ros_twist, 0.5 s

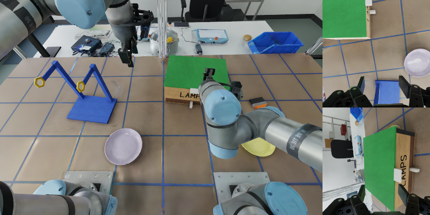R 431 -174 293, 81 -11 -58, -57 8 -82, 70. L 476 122 387, 12 -2 -99, -98 14 -13, 70. Camera 1 -5 750, 55 3 -83, 1 -100 -2

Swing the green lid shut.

finished: true
